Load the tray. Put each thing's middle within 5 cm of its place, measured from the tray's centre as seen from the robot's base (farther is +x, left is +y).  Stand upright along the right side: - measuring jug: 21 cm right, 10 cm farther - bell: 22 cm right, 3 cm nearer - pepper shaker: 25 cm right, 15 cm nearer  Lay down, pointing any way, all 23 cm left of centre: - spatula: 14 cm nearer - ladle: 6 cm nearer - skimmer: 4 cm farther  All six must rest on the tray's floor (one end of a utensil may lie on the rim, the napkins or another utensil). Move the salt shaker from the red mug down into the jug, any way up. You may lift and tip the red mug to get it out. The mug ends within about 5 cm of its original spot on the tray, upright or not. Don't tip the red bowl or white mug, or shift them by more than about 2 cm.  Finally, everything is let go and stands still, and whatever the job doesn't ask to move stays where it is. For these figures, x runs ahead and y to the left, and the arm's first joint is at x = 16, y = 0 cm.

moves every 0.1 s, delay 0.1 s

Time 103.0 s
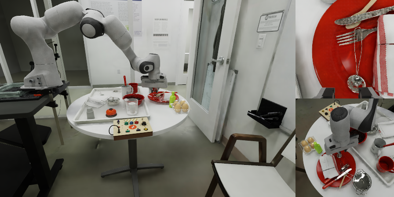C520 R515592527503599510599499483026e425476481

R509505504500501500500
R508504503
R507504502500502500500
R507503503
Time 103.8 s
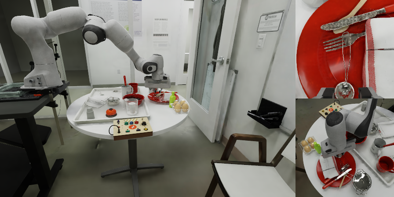C520 R521593528503599510598499481026e425483485

hold
hold
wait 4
R503508511500499499500
R505515522500497499500
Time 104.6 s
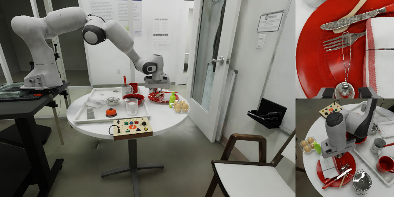C520 R521594529503599510598499481026e425484485

R504512519
R504511512499499500500
R505509507500499500500
R503515513500498500500
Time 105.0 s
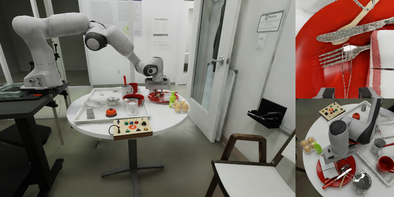C520 R523599536504599510599497484026e424492491

R501515510
R502509502
R502507498
R501507500
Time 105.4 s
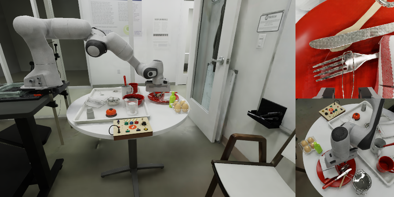C520 R523605539505599509599497485026e422501496

R500507503
R500506502
R500506500
R500506500
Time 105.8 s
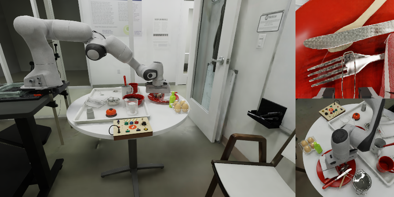C520 R523608539505599509599497485026e420506498

R501503500
Re499499505
Re501496503
hold
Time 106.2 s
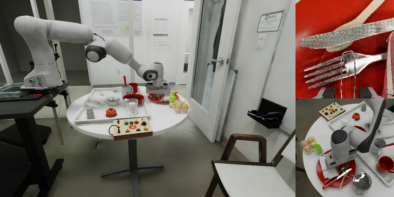C520 R524609539504599510599497485026e419509499

hold
hold
hold
R499501500
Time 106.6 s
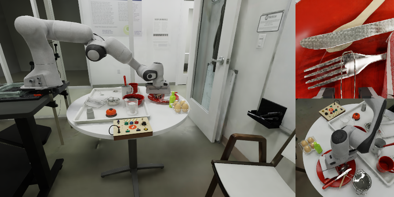C520 R524609539504599510599497485026e419508500

R499502500
R499502500
hold
hold
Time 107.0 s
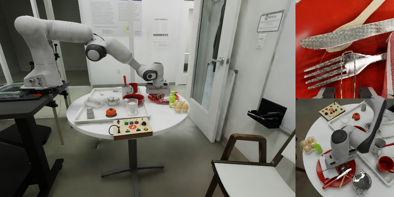C520 R524609539504599510599497485026e419508500

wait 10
R499502500500499500495
R499502500500499500495
R499502500500500500495
R500501500500500499495
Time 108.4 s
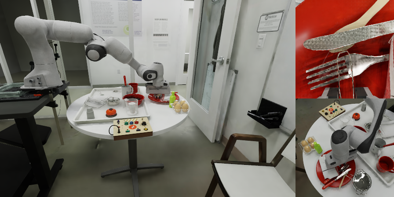C520 R523609539504599510599497486018e419508500

R500501500500500499495
R500501500500500500495
R500501499500500500495
R500501499500500500495
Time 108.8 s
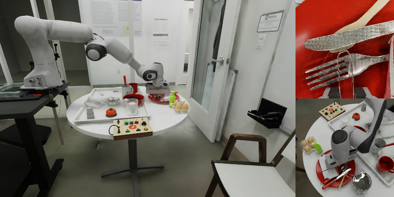C520 R523609539504599510599497486016e419508500

R500501499500500500495
R500501500500500500508
hold
hold
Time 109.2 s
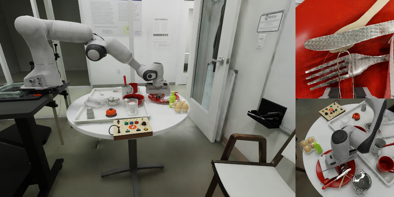C520 R523609539504599510599497486016e419508500

hold
hold
R498497494
R496492489
R492487481
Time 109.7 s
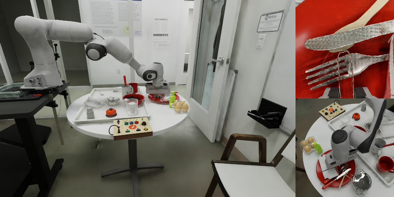C520 R523609538504599510599497485016e420505499

R491483480
R486478484
R483473487500499499500
R477471491
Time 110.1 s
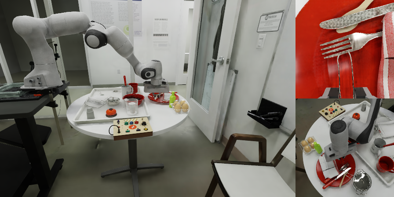C520 R519602530504599510599497485016e425487490

R474474494500498500500
R470480497
R470481498
R468482498500498499500
